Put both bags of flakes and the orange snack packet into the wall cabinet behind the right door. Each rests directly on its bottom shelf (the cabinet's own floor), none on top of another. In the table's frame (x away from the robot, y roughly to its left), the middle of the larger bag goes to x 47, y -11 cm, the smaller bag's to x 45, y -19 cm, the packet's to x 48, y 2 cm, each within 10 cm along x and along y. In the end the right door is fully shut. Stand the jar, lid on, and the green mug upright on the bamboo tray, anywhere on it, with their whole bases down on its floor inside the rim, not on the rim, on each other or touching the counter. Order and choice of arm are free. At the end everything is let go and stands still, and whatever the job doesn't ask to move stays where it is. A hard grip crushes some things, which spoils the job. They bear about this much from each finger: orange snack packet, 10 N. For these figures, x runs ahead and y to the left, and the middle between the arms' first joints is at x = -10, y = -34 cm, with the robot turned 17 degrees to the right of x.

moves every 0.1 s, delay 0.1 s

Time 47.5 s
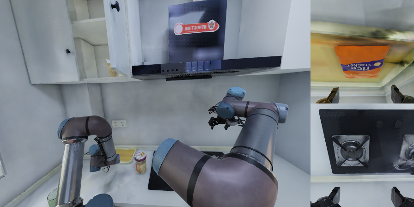C510 R610583423504587548401498511088 L370670497496562579400500495088

L502514505
L501507502
L501503501
hold
hold
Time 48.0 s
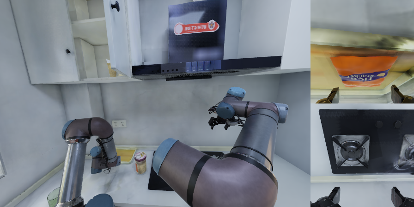C510 R610583423504587548401498511088 L370675499496562578400500495088

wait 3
L501505500
L502511500
L502514500
L501515500
L500515500
L500514500
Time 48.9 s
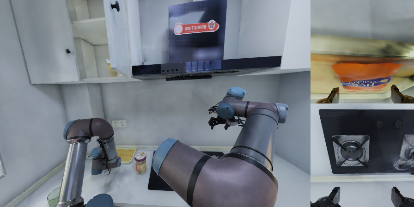C510 R610583423504587548401498511088 L371677499496562579400500495088

L500511500
L500507500
L500504500
L500502500
hold
